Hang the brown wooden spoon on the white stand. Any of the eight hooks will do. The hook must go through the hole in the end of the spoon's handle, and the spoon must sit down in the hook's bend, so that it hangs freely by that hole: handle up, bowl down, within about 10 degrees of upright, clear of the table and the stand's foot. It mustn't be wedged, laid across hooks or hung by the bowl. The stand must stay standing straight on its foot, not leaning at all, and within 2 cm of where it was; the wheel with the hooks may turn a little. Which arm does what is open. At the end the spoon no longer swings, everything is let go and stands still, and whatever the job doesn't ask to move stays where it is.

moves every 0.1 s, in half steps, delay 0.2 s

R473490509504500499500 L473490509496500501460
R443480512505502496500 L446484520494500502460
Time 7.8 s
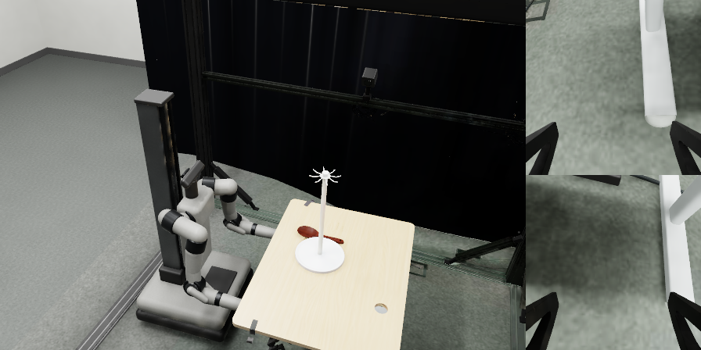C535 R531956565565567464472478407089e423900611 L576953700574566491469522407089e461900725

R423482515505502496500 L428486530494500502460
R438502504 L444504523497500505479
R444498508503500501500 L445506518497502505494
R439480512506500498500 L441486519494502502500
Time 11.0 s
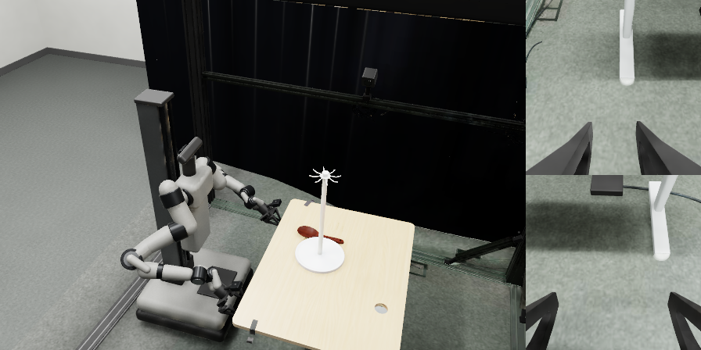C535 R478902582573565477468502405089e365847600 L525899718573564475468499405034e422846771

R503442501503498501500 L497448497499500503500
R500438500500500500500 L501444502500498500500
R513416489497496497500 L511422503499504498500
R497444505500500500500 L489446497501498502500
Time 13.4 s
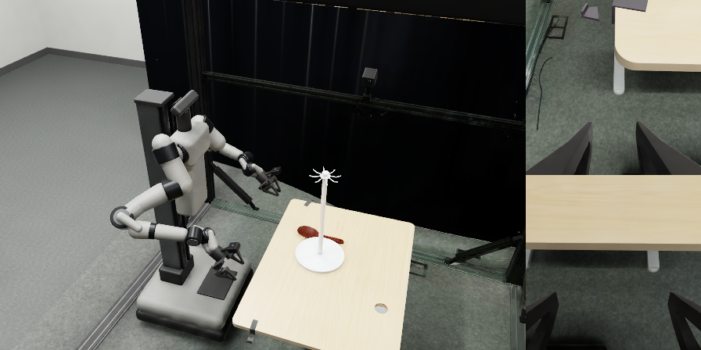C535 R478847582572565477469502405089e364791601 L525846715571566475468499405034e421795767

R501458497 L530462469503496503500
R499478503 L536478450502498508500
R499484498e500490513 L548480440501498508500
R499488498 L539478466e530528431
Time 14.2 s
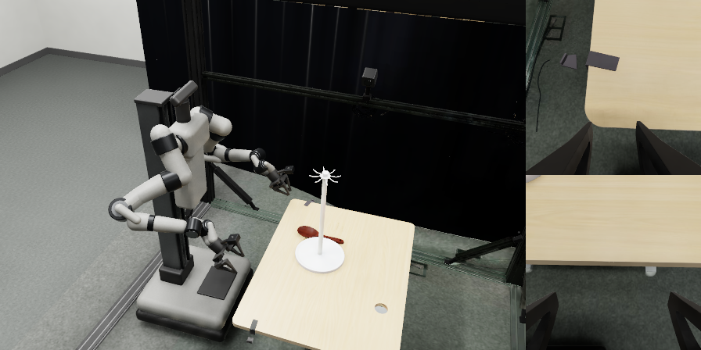C535 R478838582573565477469502405089e364782601 L536838700565573479470499405034e433803744

R499496496e499502511 L531494460502498506500
R499496498e499502511 L533504453504500511500
Re501502508 L543496433501500510500
Re499502511 L535488459
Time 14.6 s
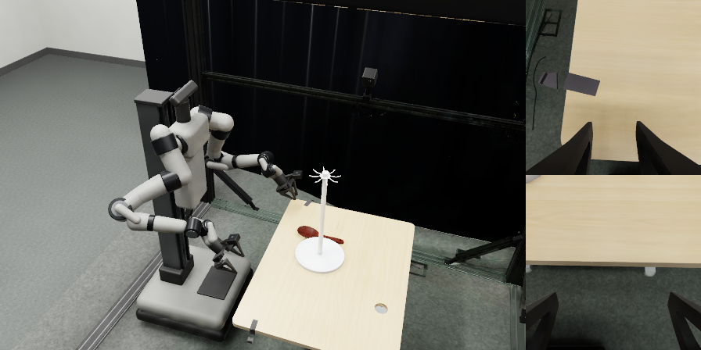C535 R478838582573565477469501405089e364782601 L543838690560578482471500404034e443807731

Re499502511 L531494458502498506500
Re499502511 L533504453506498511500e544486429
Re501504510 L540496436503500510500
Re501504510 L531490448497502505500
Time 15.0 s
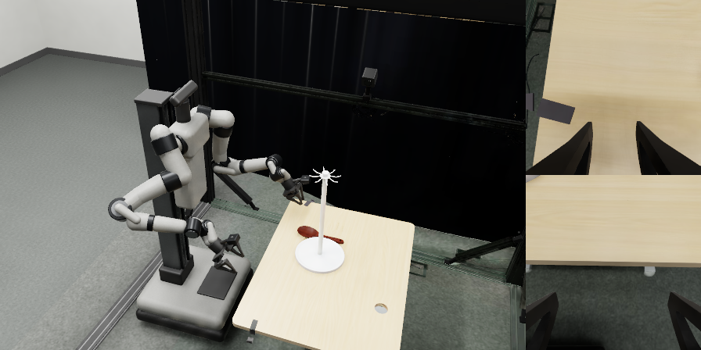C535 R478838582573565477469501405089e364782601 L550838682556581485473500404034e452807719

Re501504510 L523496461500502506500
Re501504510 L519502468504500507500e524480450
Re501504510 L517500469504500507500e518480446
Re499504511 L515494461
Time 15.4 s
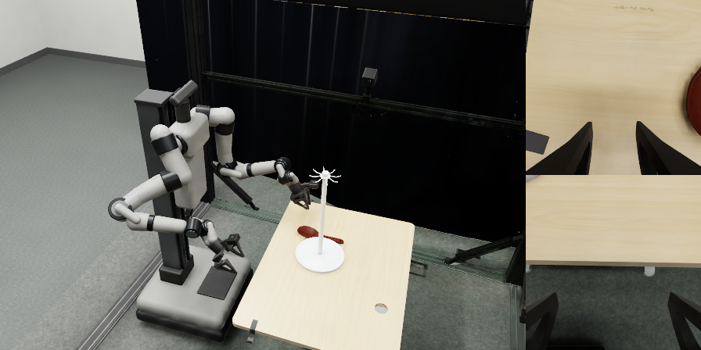C535 R478838582573565477469501405089e364782601 L556837673553584486473500404034e460804709

Re499504511 L512498471
Re499504511 L508502480501502504500
Re499504511 L509500482e507484470
Re499504511 L511494484e506484467
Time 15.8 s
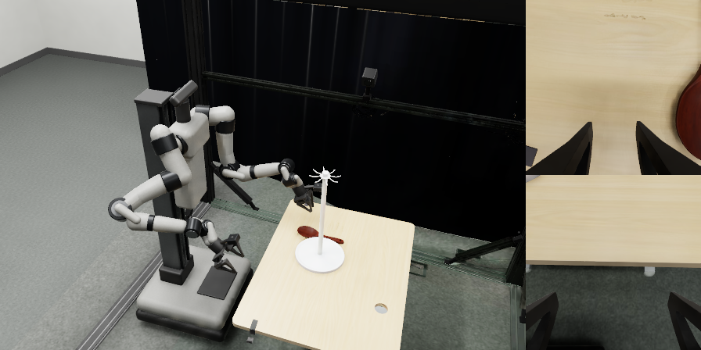C535 R478838582573565477469501405089e364782601 L559837668550585486473500404034e463802701

Re499504511 L506498479497500503500
Re499504511 L505504482
Re499504511 L506502492501500504500
Re499504511 L504500501
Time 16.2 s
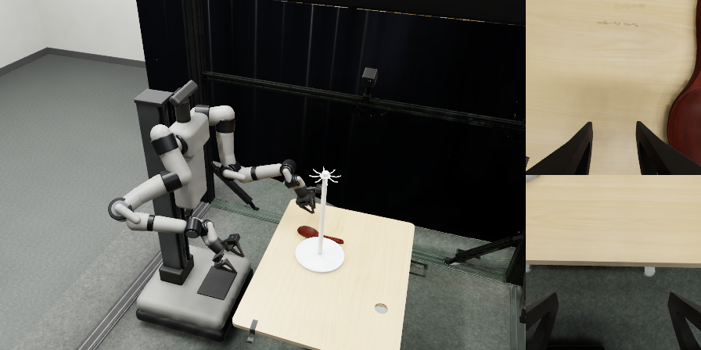C535 R478838582573565477469501405089e364782601 L561837665549586486474500404034e464800696

Re499504511
Re499504511
Re499504511
Re499504511
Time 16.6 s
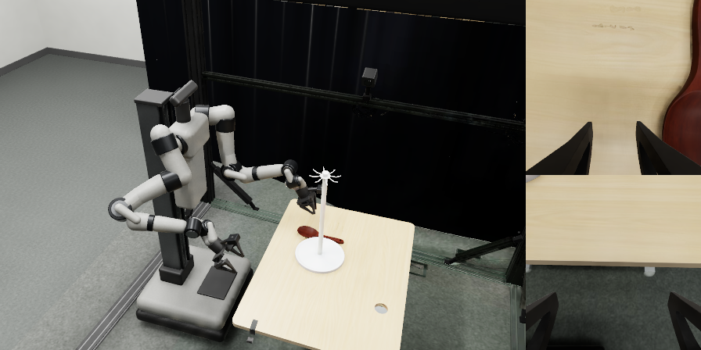C535 R478838582573565477469501405089e364782601 L561837664549586486474499404034e466799695

Re499504511
Re499504511
Re499504511
Re499504511
B505499497
B510497494
B515496491
B518495490
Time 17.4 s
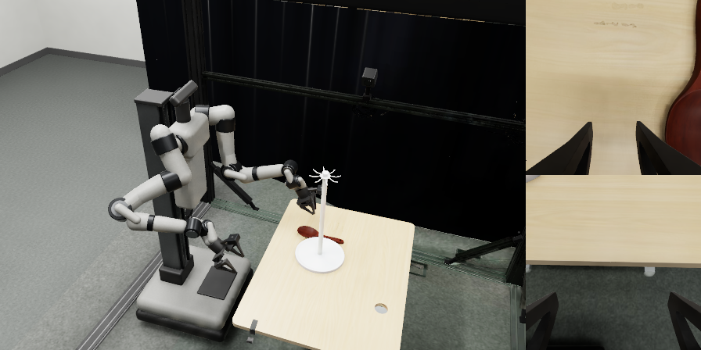C535 R478838582573565477469501405089e364782601 L561837664548587487474500404034e466799695

B519494490
B519494490
B518494490
B518494490
